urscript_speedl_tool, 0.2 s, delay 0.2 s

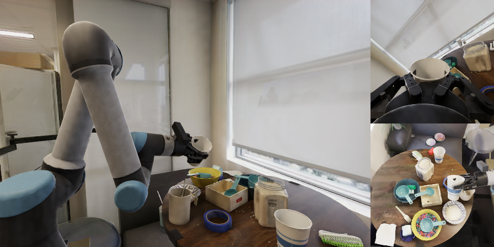R 64 162 729, 80 19 57, 36 61 -71, 75. Camera 409, 0 8 100, 100 1 0

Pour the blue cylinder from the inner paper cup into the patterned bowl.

speedl(in_tool([-0.211, -0.131, 0.005, 0.10, -0.02, 0.46]), a=5)
rq_move(30)
